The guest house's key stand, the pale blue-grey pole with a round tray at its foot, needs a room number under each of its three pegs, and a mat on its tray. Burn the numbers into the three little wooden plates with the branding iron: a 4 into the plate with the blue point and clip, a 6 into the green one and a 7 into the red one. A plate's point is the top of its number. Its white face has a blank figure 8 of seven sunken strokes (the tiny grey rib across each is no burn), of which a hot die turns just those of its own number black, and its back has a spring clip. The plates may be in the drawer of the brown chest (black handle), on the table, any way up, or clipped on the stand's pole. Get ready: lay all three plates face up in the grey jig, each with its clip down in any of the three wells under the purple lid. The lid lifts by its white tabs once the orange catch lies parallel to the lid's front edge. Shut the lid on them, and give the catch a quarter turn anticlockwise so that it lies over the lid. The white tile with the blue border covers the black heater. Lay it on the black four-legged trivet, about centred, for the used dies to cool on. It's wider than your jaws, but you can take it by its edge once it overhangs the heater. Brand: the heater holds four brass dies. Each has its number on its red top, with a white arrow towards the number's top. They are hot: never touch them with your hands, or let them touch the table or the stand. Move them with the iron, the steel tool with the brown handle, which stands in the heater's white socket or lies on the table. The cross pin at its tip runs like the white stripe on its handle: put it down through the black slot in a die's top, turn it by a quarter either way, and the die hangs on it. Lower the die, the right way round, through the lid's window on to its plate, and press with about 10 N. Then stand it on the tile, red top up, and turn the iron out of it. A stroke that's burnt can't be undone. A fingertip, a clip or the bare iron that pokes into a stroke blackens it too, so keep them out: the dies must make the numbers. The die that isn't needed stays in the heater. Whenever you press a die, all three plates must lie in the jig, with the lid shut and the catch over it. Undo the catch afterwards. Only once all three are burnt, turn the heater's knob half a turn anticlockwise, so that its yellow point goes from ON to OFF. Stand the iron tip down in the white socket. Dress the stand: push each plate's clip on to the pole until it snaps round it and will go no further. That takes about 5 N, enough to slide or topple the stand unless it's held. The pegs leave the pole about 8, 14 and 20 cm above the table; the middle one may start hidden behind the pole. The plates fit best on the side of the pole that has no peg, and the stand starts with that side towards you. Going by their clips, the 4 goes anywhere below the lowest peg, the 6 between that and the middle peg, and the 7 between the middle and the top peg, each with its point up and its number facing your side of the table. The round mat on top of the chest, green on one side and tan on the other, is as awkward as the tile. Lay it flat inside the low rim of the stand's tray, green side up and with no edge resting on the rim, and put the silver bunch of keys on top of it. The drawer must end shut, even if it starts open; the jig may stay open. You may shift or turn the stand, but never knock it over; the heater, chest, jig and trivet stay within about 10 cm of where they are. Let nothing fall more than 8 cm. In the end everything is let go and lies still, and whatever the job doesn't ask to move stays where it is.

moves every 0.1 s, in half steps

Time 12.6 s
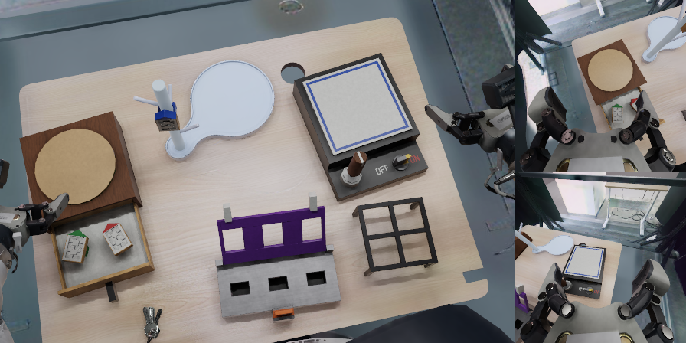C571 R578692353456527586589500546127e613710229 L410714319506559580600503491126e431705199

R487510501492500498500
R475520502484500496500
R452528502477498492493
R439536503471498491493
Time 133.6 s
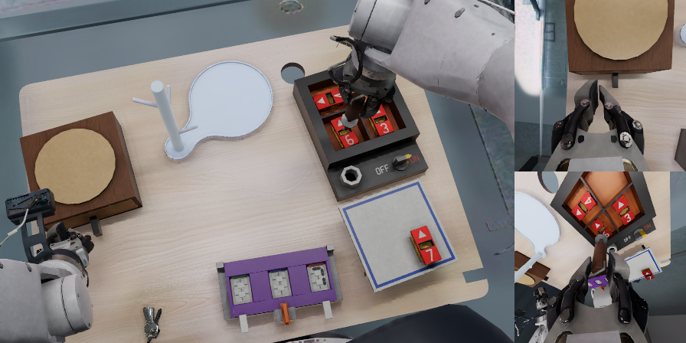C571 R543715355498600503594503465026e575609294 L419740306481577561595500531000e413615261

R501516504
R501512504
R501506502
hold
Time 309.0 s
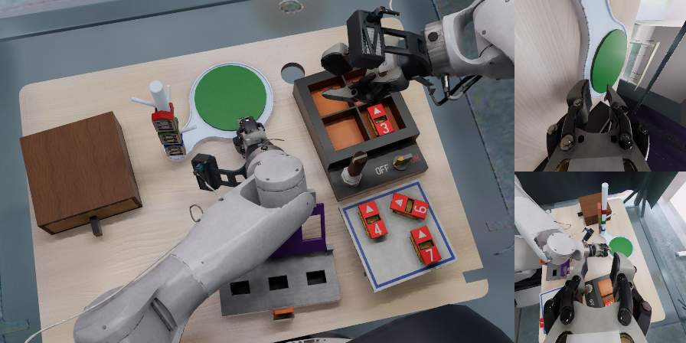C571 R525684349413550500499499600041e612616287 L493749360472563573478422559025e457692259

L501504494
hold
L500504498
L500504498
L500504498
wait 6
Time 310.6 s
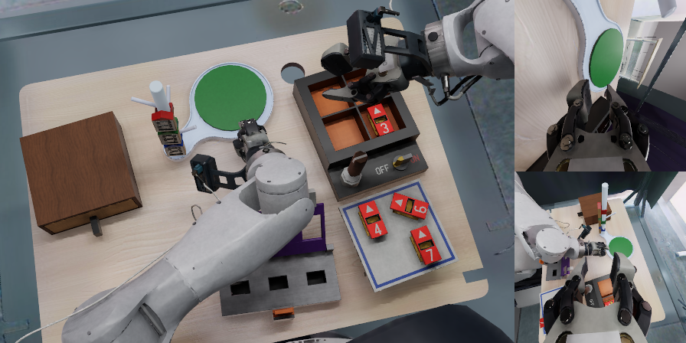C571 R525684349413550500499499600041e612616287 L493743356474563573485423562025e452692258

L469454469497526522505
L469456467496530524505
L469454469496530524506
L466452471498530524500
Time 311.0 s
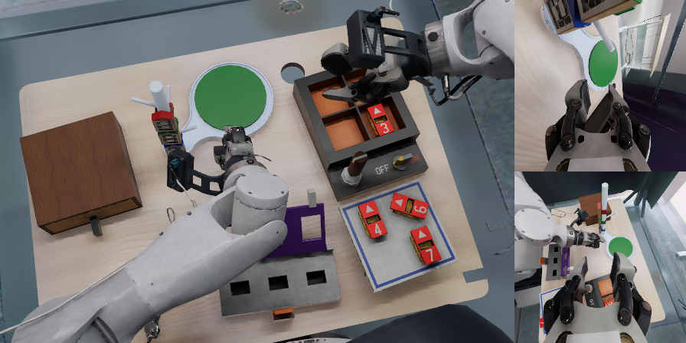C571 R525684349413550500499499600041e612616287 L486735349478562575511425565032e437691255

L468452471498530524505
L467452469498530524500
L468450471498530524500
L469452469499530527500
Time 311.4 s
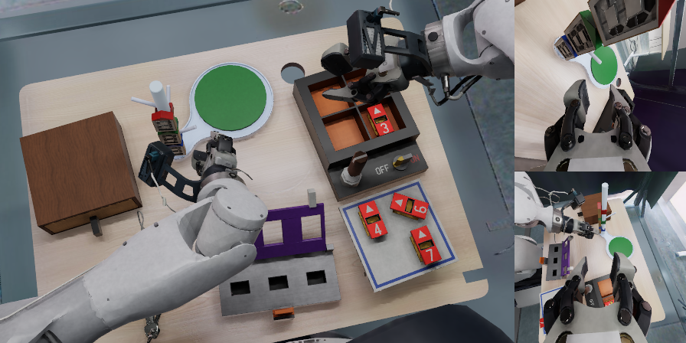C571 R525684349413550500499499600041e612616287 L480728344483561577535431563035e424686253

L467458467499530527500
L466466464498528524500
L462482462494528525505e434426500
L464494456492528525505e437416503
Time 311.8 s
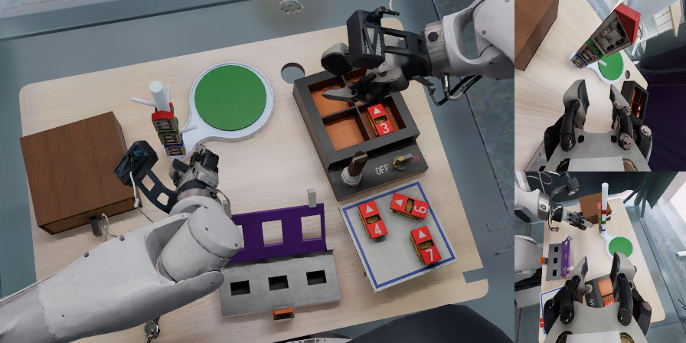C571 R525684349413550500499499600041e612616287 L474723336488561578559441555037e411676251

L460510453490526524508
L461526449486526523506
L472520464488516514500e473446499
L474520464491514512500e476442504
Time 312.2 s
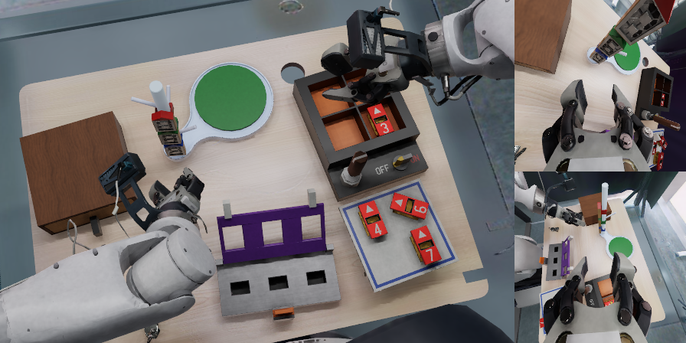C571 R525684349413550500499499600041e612616287 L467727327492567574574455549045e402664249

L469524459489522518500
L471528460488518515500
L474524456488516514505
L479526445488520514505e486448498
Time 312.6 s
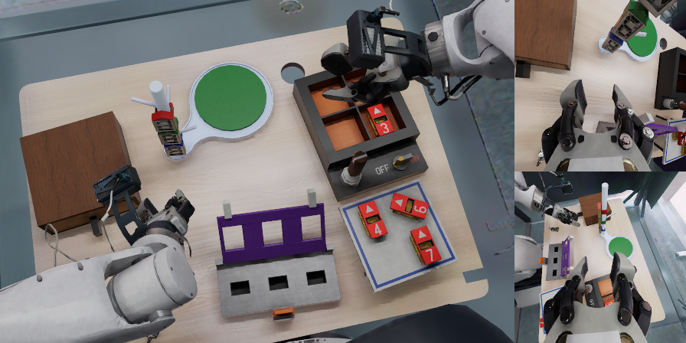C571 R525684349413550500499499600041e612616287 L462733317495573569586468540048e398655247

L476524447488518514500e490444506
L481520446490518514500
L485520438490520514500
L485524430488520514500
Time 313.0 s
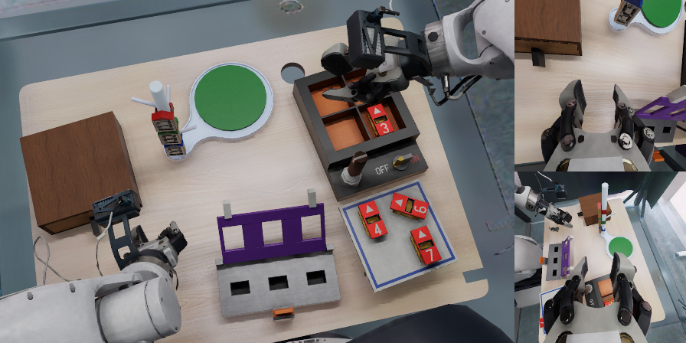C571 R525684349413550500499499600041e612616287 L459738305497577563593479529050e396648247

L486520433491520512507e499460504
L487520429489520512507e503458513
L487520429488520514500
L493512453494512509500
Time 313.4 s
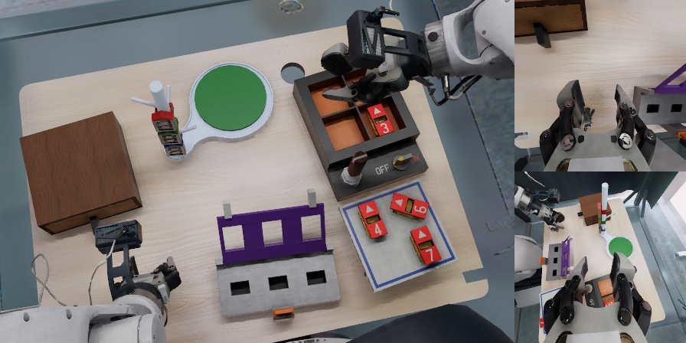C571 R525684349413550500499499600041e612616287 L456743292499581558598489518056e396642247

L493512453494512507500
L492516444494518509500e513470522
L490520435489518510500e519468530
L491512452494516509500
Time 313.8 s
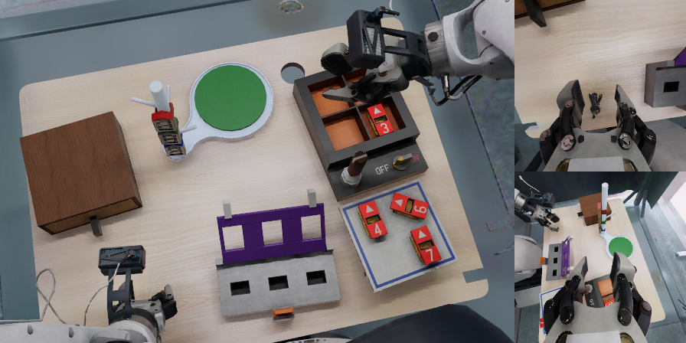C571 R525684349413550500499499600041e612616287 L455746282500584554599494508056e398639250

L493508463495512505500
L496508468495510503500e515486520
L497506472497508503500e522486528
L497504479499506504500
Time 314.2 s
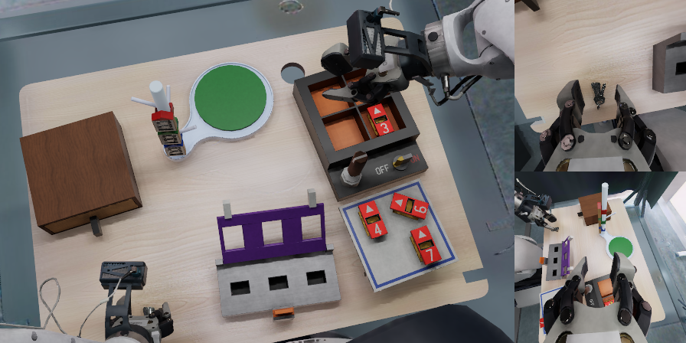C571 R525684349413550500499499600041e612616287 L454748275502586552600497501056e400636254

L498504483497506503500
L500504485497506503500
L500502485e519490521
L499502487500504502500e521490524
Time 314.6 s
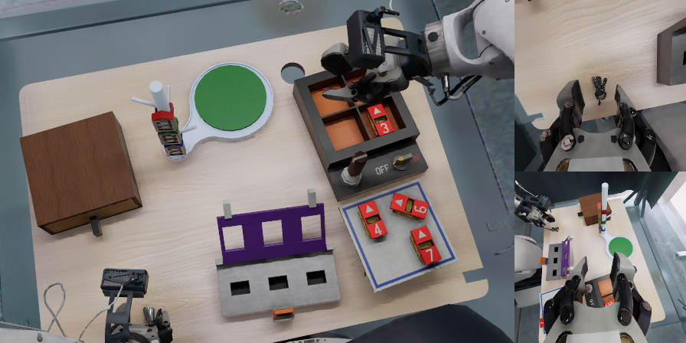C571 R525684349413550500499499600041e612616287 L454749272502587550600499498056e403636256

L499502487500506502500
L498500491
L501498496
Le510492511
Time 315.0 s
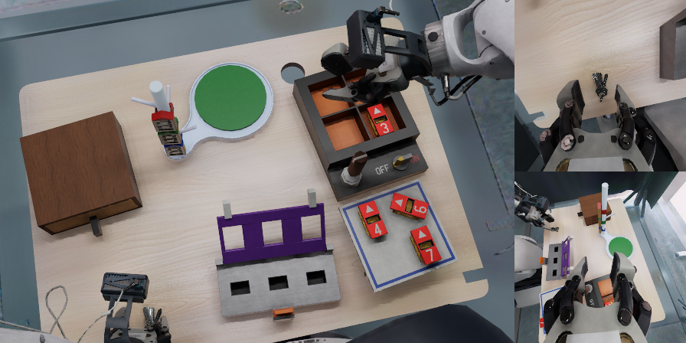C571 R525684349413550500499499600041e612616287 L454750270502587550600500496056e404635258

Le510492511
hold
hold
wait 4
L500510500
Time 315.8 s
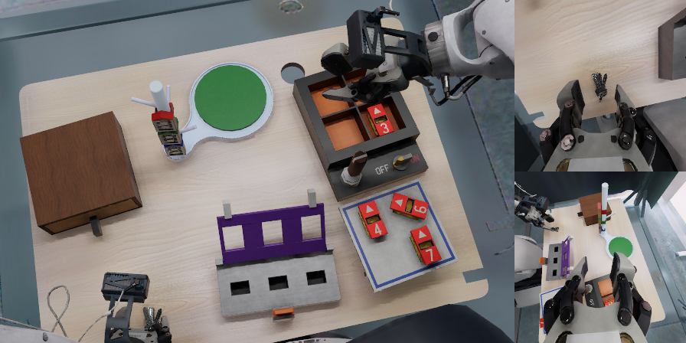C571 R525684349413550500499499600041e612616287 L454749270502587550600500496056e405635259

L502520500
L502522500
L504514501e518508519
L502512500e520504519
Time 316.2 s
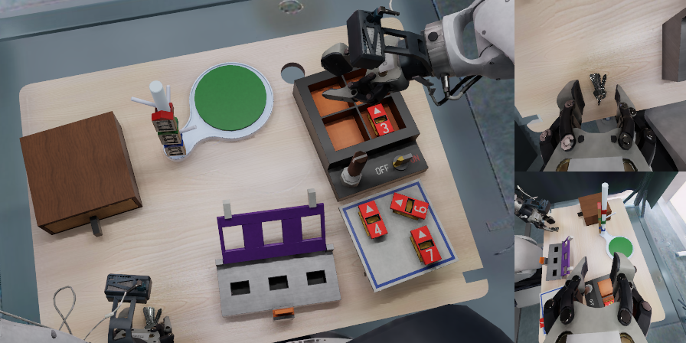C571 R525684349413550500499499600041e612616287 L454752270502587550600499497056e407637261

L500514500
L498518500
L499518498
L500512500
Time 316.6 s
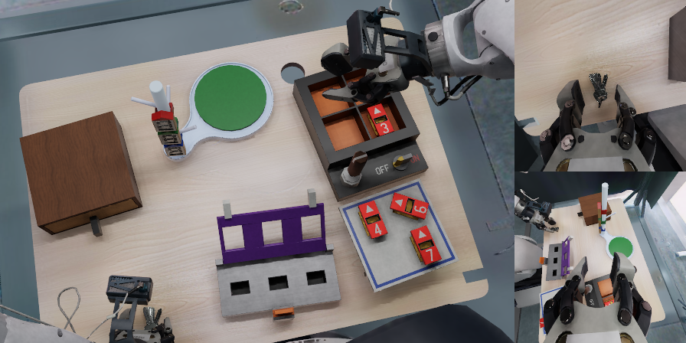C571 R525684349413550500499499600041e612616287 L454755270502587550600500496056e409640263

L502506500500500500460e510500509
L501502502500500500460e510498509
L500502500500502500460
L498500501500500500476
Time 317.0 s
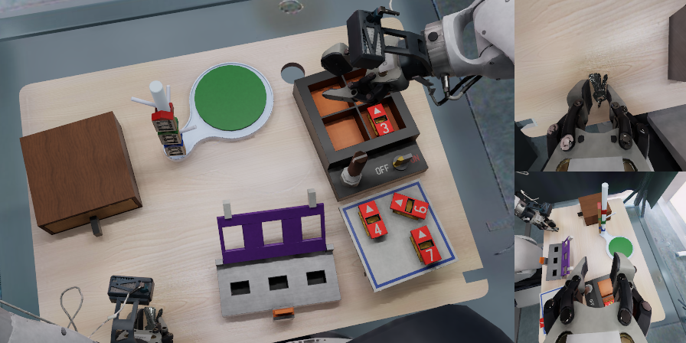C571 R525684349413550500499499600041e612616287 L455756270503587550600499496025e410640264

L498502501500500500477
L498502501500500500477
L498502501500500502477
hold
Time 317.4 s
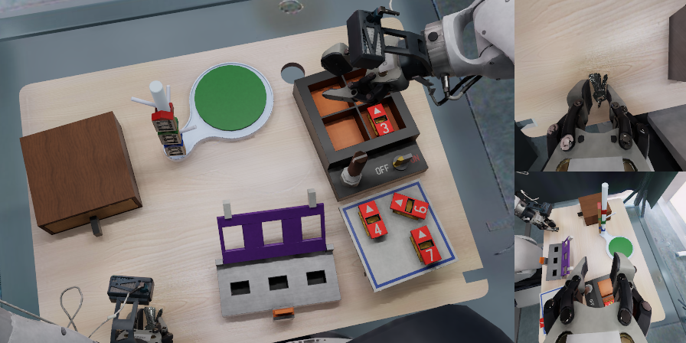C571 R525684349413550500499499600041e612616287 L454756270503587550600499496024e410640264

hold
hold
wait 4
L499484504
L498468508
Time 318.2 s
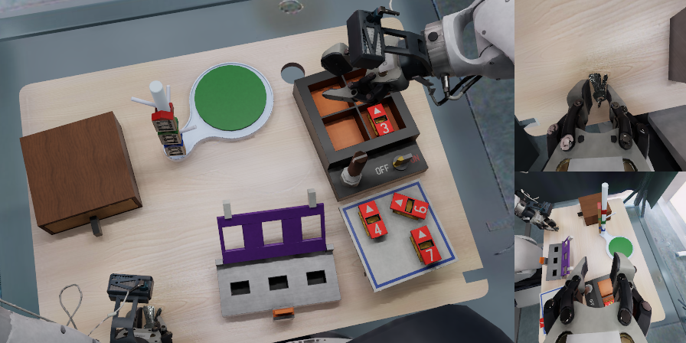C571 R525684349413550500499499600041e612616287 L454754271502587549600500496024e410637264

L511450538502502490490
L522444561502502484490
L524446574506502483490
L525456570506504483490
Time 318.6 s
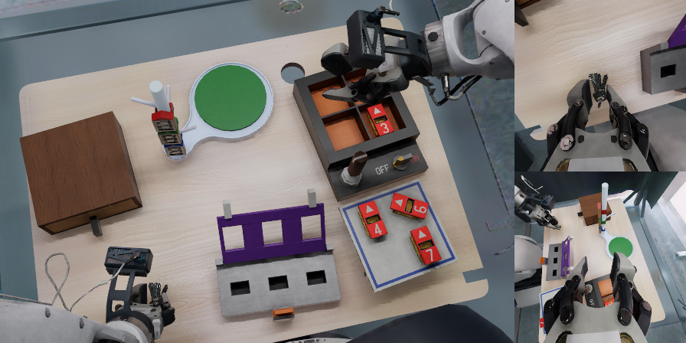C571 R525684349413550500499499600041e612616287 L458745281512586549599490494024e410625262

L524462568506504483490
L514472549504502491490
L515472547504502491490
L523468555504502484490
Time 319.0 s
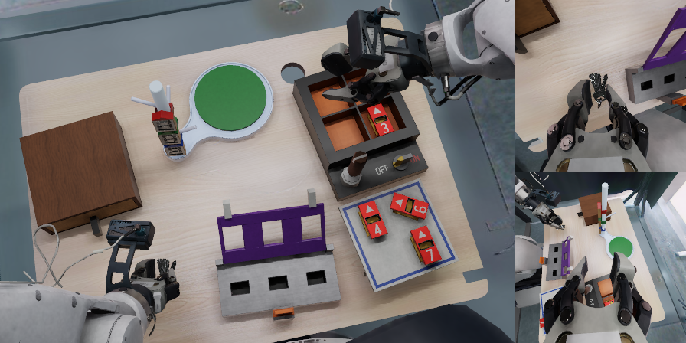C571 R525684349413550500499499600041e612616287 L462740290521584550598481492024e411618260

L523462570506502483490
L515474547504502491490
L517476548506502493490
L525474556504502491490
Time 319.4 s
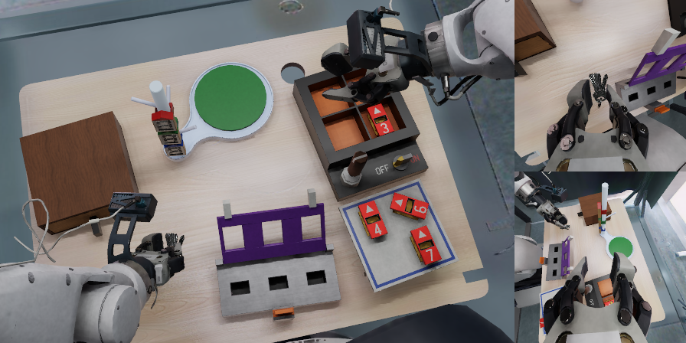C571 R525684349413550500499499600041e612616287 L465736299527582551596474491024e411615259

L530468570506502491490
L520478544505502495490e515488508
L522482545504500501490
L525486556505500505490
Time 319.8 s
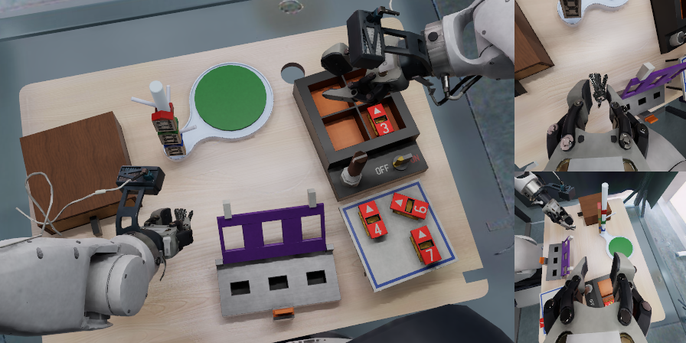C571 R525684349413550500499499600041e612616287 L470732311528580553596472491024e415613262

L535480573507502504490
L522488543
L522494543504498509490
L526500552504496516490
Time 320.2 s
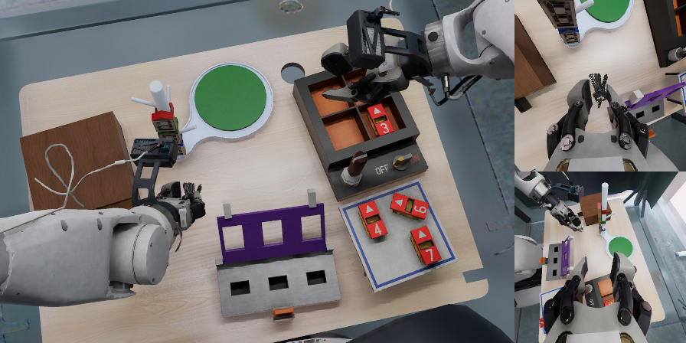C571 R525684349413550500499499600041e612616287 L474730322522580556597479491024e421614266

L543494567508500517490
L526496542505500512490
L528496542505500512490
L527502554504496517490
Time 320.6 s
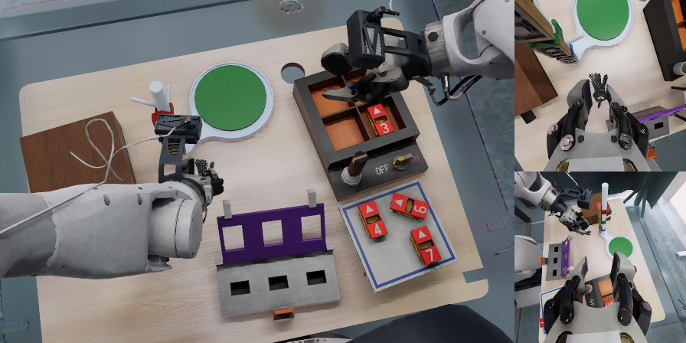C571 R525684349413550500499499600041e612616287 L479730332512580558599490493024e430615272

L538498568506498518490
L528496544505500512490
L526498544505498512490
L527502554504496517490
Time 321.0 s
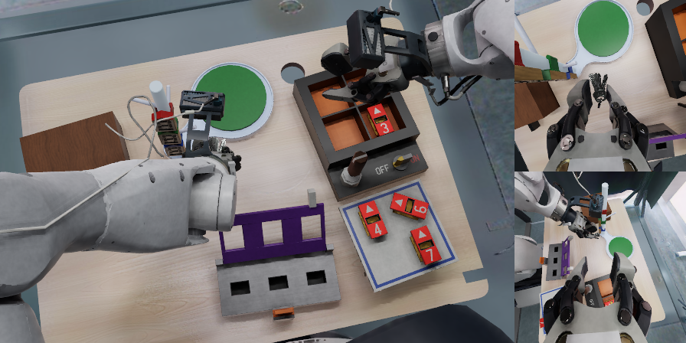C571 R525684349413550500499499600041e612616287 L484730342502580561600502495024e441618277

L538498568505498520490
L525496546505498512490
L521502547504498509490
L518510558503496511490
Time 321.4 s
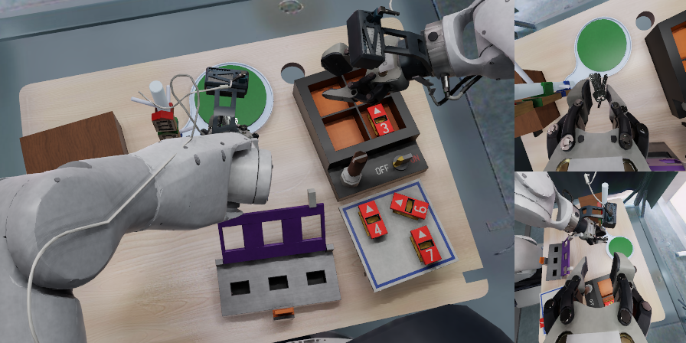C571 R525684349413550500499499600041e612616287 L488730351494578562599510497024e452621279

L524508566505498514490
L507524562501498504490
L495536561498498493490
L482540555496496491490
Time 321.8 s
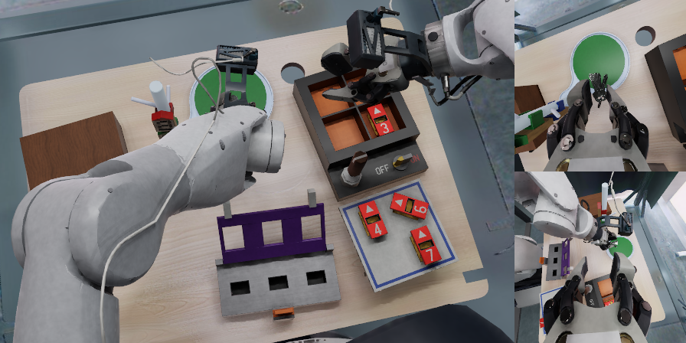C571 R525684349413550500499499600041e612616287 L491735364491578561599512498024e460630281

L484540546497498489490
L485542535495498486490
L480538528495498488490
L484528523496498491490e486546498
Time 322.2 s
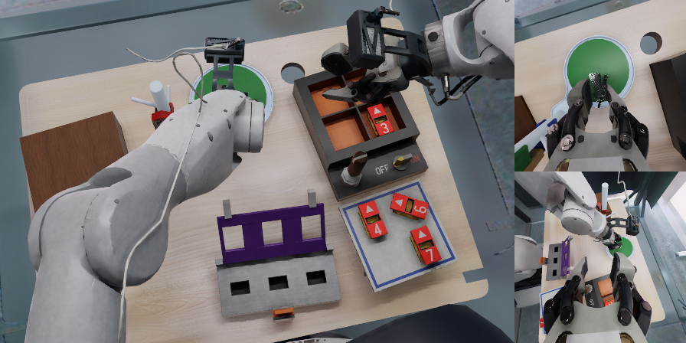C571 R525684349413550500499499600041e612616287 L489743372498581558600503499024e460641282

L486524515e488540499
L494524507499498496490
L499522504499500496490
L501518504
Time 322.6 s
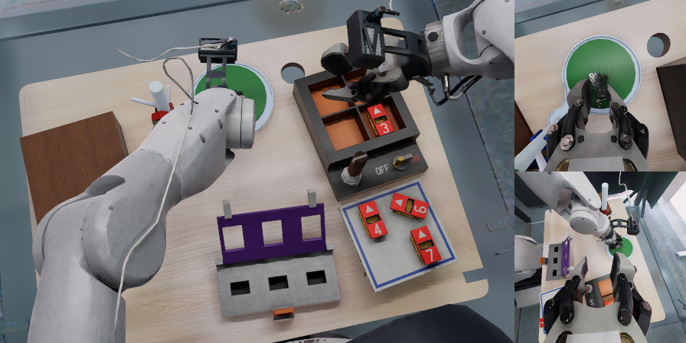C571 R525684349413550500499499600041e612616287 L487747374500582557600500500024e459647281

L499512504
L500512502
L498514500
L499516498
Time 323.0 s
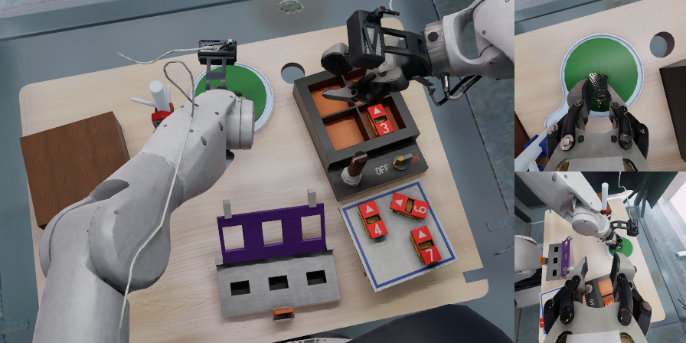C571 R525684349413550500499499600041e612616287 L487749374500582557600500500024e460650281

L500514500
L500506500
Le492508498
Le492506500
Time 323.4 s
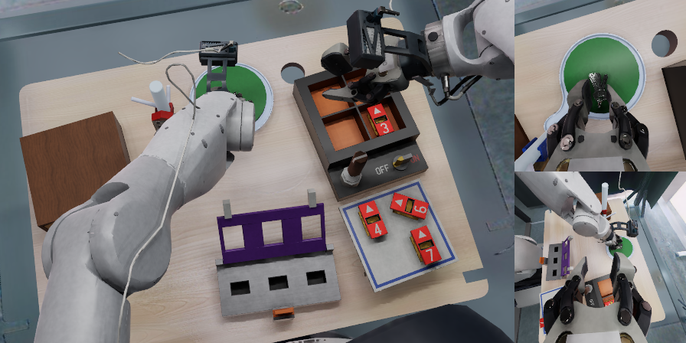C571 R525684349413550500499499600041e612616287 L487750374500582558600501499024e459651281

L500504498
L502504499
hold
L502502499498502500524
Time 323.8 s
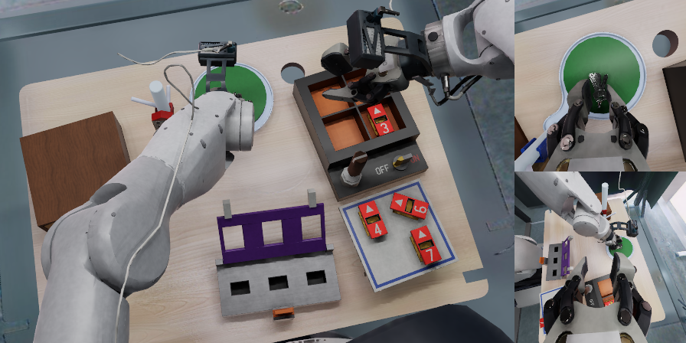C571 R525684349413550500499499600041e612616287 L487750374500582557600500500025e459652281

L500502498498502500524
L500500500500500500520
L500500500500500500505
hold
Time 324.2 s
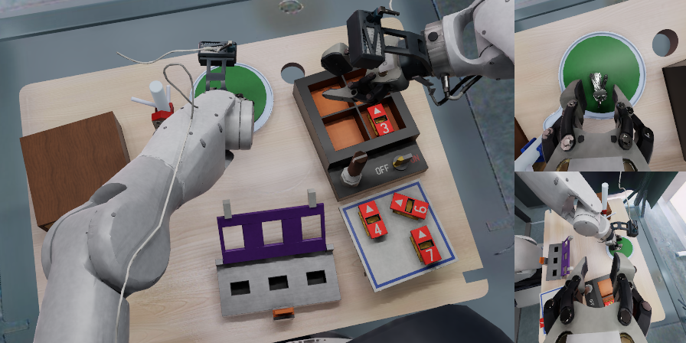C571 R525684349413550500499499600041e612616287 L487750374500582557600500500047e459651281

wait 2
L503492495
L505482489
L508460484
L509446480
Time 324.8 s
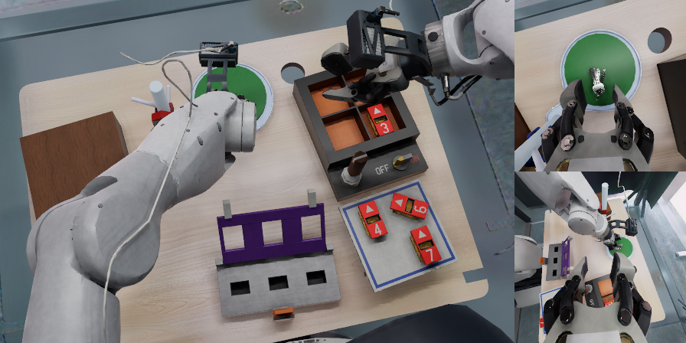C571 R525684349413550500499499600041e612616287 L488746371500583556600500500047e457646281

L512444478
L511450480
L507472489
L503488497
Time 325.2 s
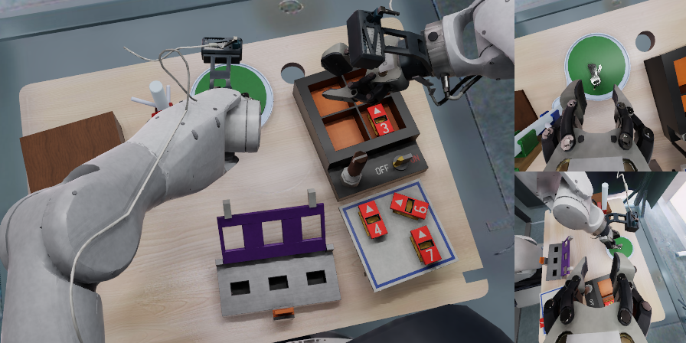C571 R525684349413550500499499600041e612616287 L490738368501582557600500499047e454637282

hold
hold
hold
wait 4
L507496487
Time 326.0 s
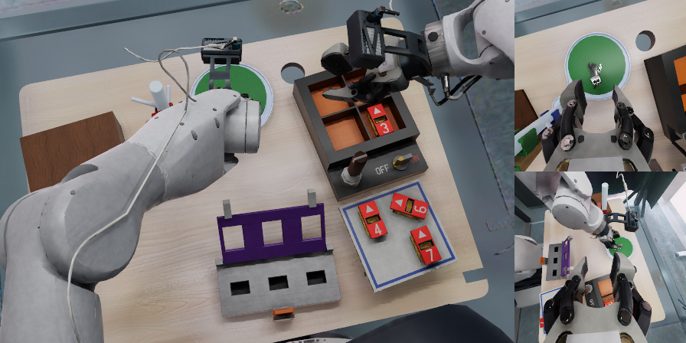C571 R525684349413550500499499600041e612616287 L489738368500582557600500500047e453637282

L513490472
L524486455
L527484449
L527484451
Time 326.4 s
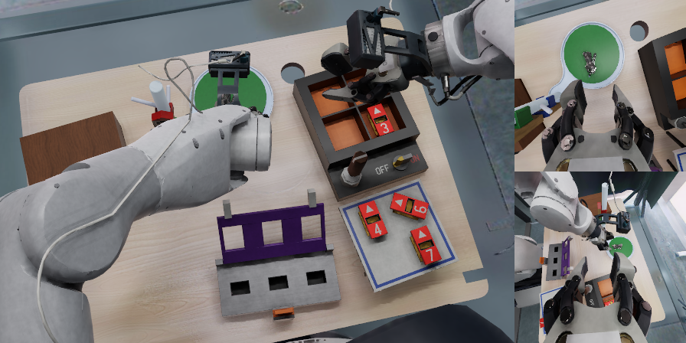C571 R525684349413550500499499600041e612616287 L493735359500582557600500500047e451632281

L520488464
L515490473
L512492476
L511494480
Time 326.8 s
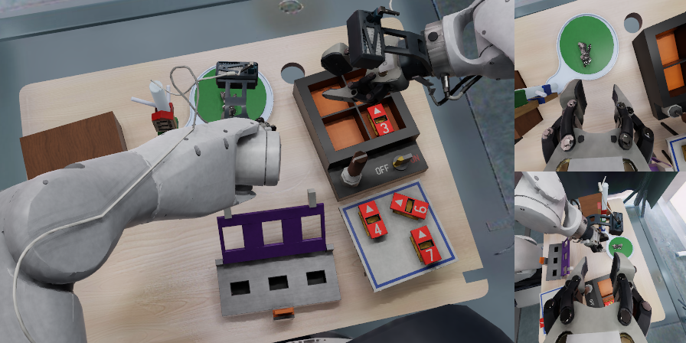C571 R525684349413550500499499600041e612616287 L496733354500582557600500500047e449629281

L508496484
L508496485
L507496487
L507496487
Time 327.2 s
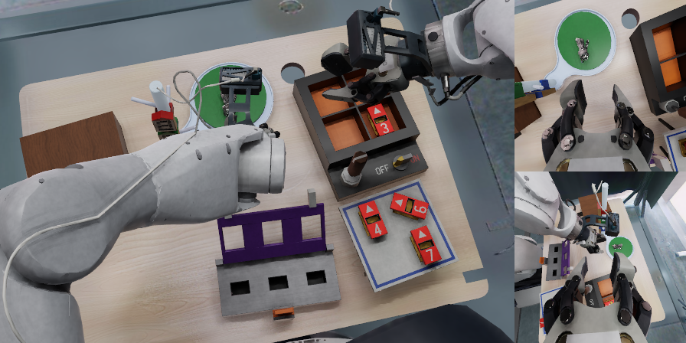C571 R525684349413550500499499600041e612616287 L498732351500582557600500499047e449628281

L505496487e509484498
L504496491e513484499
hold
hold
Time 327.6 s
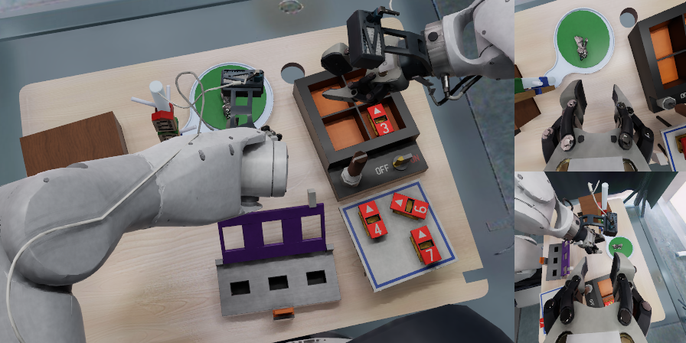C571 R525684349413550500499499600041e612616287 L498731350501582557600499500047e450626280

hold
hold
hold
hold
